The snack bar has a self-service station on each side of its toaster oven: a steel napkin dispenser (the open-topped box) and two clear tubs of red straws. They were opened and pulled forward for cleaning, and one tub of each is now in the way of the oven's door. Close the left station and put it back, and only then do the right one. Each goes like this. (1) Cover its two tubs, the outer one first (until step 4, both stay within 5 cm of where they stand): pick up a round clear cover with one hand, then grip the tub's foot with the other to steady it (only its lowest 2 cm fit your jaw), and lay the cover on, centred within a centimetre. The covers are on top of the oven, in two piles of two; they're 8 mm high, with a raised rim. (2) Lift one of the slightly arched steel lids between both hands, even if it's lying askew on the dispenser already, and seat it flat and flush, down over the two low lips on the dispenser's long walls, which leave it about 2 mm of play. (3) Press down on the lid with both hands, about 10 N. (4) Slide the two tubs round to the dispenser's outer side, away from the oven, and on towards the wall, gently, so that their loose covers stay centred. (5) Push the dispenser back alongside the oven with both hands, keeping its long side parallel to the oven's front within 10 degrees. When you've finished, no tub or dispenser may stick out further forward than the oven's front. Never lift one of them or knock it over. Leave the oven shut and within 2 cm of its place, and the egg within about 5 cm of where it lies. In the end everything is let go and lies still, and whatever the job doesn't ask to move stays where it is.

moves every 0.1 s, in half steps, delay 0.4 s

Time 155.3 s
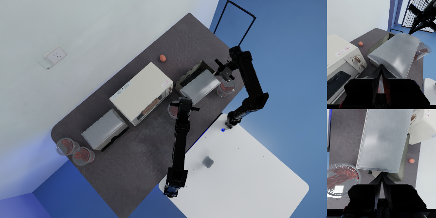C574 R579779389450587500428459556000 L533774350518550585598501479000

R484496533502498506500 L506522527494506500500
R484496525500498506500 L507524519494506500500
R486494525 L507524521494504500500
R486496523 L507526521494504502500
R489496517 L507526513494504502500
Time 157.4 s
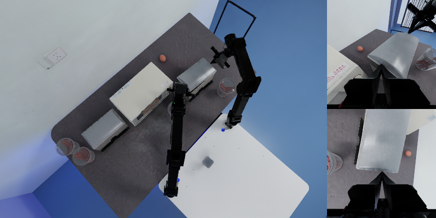C574 R576782409449586500429458557000 L529779370520552583597501476000

R496500498 L508498501
R496500496 L506496500
R496500496 L506496500
R496500496 L506496500
R496500496 L506496500
R496500496 L506496500
R496500496 L506496500
R496500496 L506496500
R496504494 L508502497
R497506492 L511506491
R495508492 L511506491
R496504494 L508488497506502500500
R496508494 L504480502508500501500
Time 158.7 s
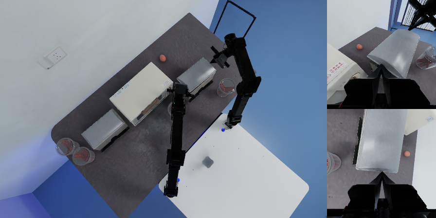C574 R575782410449586501429457556000 L530781369520553582597500476000

R498510494 L502482504508500501500
R498514496 L502486506510500499500
R498516496 L502488506510500499500
R498512494 L502484506508500499500
R499506492 L502480504508500499500
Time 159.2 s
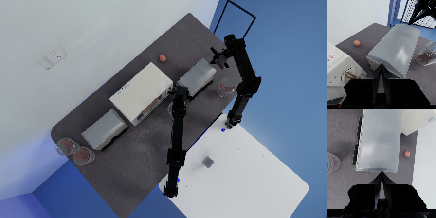C574 R575783409448586501429457556000 L531786367521556580597500475000

R499502492 L502480504506500498500
R499502492 L502480504506500500500
R499502492 L502480504506500500500
R499502492 L502480504506500500500
R498502494 L502480504506500498500
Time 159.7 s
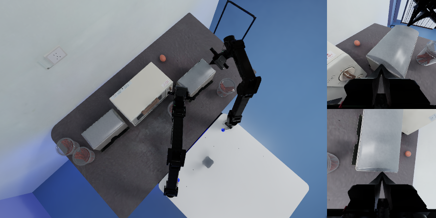C574 R575785410448585501429456556000 L531787367521555581597500475000

R499502492 L502480504506500498500
R499502492 L502480504506500500500
R498502494 L502480504506500500500
R499502492 L502480504506500500500
R499502492 L502480504506500498500
R499502492 L502480504506500498500
R501504490 L500472506506500500500
R501506488 L497464508506500500500
R501506490 L497466508508500499500
R501508490 L499478508508500499500
R501510490 L502486506508502499500
R501514490 L502490506508502499500
R501516490 L502494506508502499500
R501516492 L502494506508502499500
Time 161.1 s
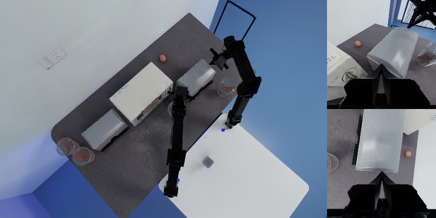C574 R575786409448585502429456556000 L531785367520555581597500476000

R501516492 L501494508508502499500
R501516492 L502494506506502498500
R501510492 L502490506506502498500
R501510490 L502490506
R501510490 L502490504
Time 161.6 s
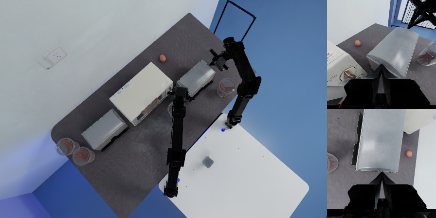C574 R575788409448585502430456555000 L530788367520554581597500476000

R501510490 L502490504
R501510490 L502490504
R501510490 L502490504
R501510490 L502490504
R501510490 L502490504
